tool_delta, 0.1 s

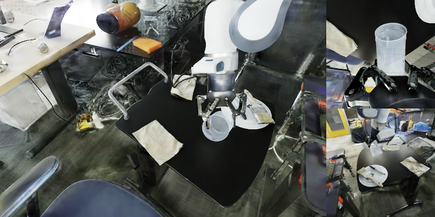R 167 463 405, 6 89 -45, 100 -7 0, 73. Camera 566, -1 69 72, 100 2 0

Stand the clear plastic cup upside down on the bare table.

R482491503499468490460
